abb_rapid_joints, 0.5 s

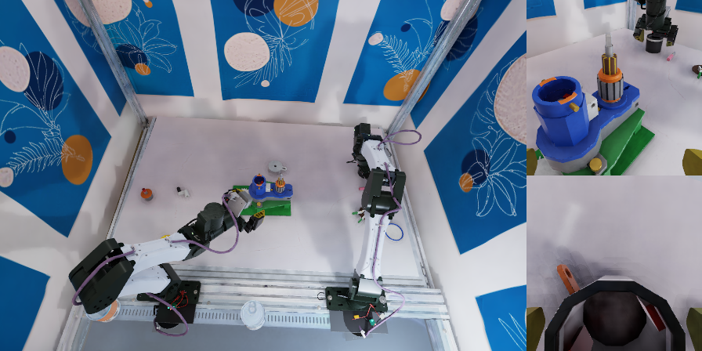R joints -5 139 120 -56 26 62, 519 -428 39, 17 -46 -87, -94 -34 0, 87. L joints -45 66 21 32 -1 0, 257 51 169, 69 -68 -25, -71 -71 0, 88. Camera -165 18 991, 55 0 -84, 4 -100 3
T_ROB_R: MoveAbsJ [-5.2,139.5,119.8,-56.0,26.5,62.1], vmax, fine, tool0;
T_ROB_R: g_MoveTo 87.4;
T_ROB_L: MoveAbsJ [-45.2,66.2,21.1,31.9,-0.8,-0.1], vmax, fine, tool0;
T_ROB_L: g_MoveTo 88.2;

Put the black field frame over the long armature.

T_ROB_R: MoveAbsJ [-5.1,139.2,119.7,-56.0,26.6,62.5], vmax, fine, tool0;
T_ROB_R: g_MoveTo 47.1;
T_ROB_L: g_MoveTo 88.5;
